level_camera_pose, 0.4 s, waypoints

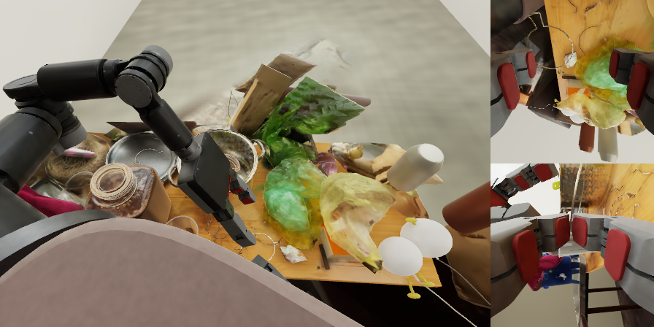R 28 652 125, -67 9 74, 6 100 -6, 11. L 15 607 220, 45 87 -20, 7 19 98, 106. Base. Head 29 56. Camera 793, 1 83 55, 100 -1 0
R507663281433509574506600494011 L504652305545587480507519598106 B500500500 E500500

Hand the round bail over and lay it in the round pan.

R507662282432507573505600495012
